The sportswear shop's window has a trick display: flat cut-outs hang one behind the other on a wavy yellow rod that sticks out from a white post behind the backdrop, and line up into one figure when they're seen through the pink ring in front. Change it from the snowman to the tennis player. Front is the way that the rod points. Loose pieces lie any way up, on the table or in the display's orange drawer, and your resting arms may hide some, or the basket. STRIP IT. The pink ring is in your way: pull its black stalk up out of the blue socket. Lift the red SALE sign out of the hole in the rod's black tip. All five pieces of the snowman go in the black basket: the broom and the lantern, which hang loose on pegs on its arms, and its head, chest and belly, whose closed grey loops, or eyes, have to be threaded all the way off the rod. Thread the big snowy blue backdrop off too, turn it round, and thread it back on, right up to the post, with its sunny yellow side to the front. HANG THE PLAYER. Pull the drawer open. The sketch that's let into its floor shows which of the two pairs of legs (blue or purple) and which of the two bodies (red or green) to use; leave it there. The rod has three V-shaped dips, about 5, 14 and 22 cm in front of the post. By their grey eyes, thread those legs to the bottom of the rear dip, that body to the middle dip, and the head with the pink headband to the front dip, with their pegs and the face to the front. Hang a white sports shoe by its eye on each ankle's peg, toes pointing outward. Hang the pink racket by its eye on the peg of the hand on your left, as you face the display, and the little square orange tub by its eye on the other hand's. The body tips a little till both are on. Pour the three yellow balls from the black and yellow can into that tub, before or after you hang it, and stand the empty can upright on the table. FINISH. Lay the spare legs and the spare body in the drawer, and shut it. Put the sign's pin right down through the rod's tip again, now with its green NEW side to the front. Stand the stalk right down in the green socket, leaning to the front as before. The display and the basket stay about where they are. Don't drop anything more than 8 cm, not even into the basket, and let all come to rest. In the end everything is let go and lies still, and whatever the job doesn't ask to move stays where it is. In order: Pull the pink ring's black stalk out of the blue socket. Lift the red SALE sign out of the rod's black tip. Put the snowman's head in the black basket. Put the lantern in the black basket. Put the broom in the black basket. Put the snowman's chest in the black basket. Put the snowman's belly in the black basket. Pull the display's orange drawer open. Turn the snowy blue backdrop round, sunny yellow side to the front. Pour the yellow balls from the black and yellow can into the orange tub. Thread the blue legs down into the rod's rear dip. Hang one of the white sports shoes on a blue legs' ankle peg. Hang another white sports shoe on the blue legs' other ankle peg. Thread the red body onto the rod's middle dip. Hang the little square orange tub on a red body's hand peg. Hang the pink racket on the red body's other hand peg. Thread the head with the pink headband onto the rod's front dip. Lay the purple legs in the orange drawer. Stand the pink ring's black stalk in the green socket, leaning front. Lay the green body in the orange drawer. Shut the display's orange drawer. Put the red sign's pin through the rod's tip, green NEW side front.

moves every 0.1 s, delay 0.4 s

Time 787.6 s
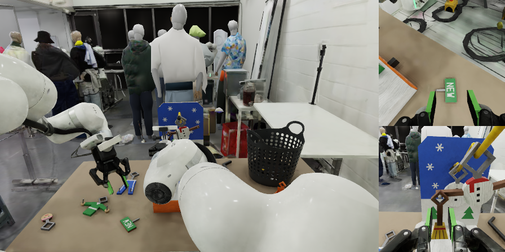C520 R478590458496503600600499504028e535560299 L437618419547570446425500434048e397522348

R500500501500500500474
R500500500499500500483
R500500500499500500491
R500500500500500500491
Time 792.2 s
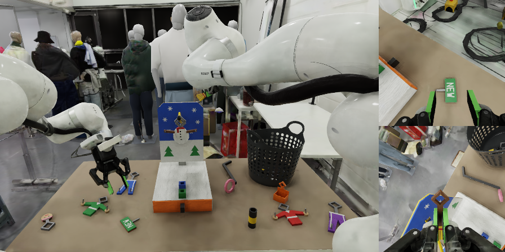C520 R520546472512573567544557430008e577521330 L437618419547570446425500434048e397522348

R552531515488518513491
R552530514489518512491
R550532513489518511491e543508531
R550533512489518511491
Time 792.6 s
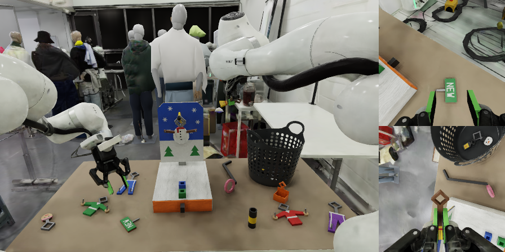C520 R541557479511585552516550415008e584520338 L437618419547570446425500434048e397522348

R548536511489519509491
R548538512490519508491
R538545510489517505491
R529549508488514504491
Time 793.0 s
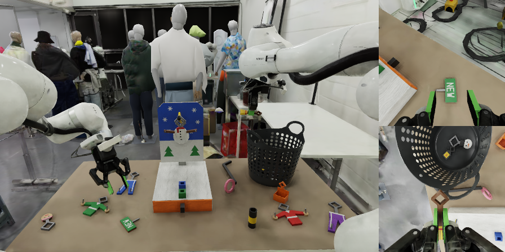C520 R566572486504595532479532407008e604522353 L437618419547570446425500434048e397522348

R513554506486507501491
R505556505486502500491e503527539
R498557503485500498491e496530540
R499556504486500498491
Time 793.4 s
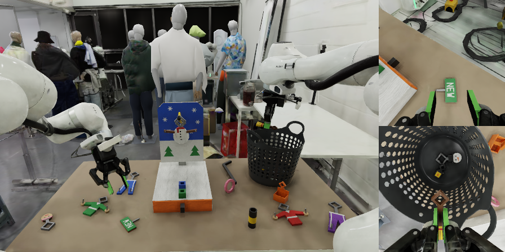C520 R584591491500599515453513412008e616529365 L437618419547570446425500434048e397522348

R501552504487500499491
R503550505489501500492
R501538502494501499492
R500529502e495508507
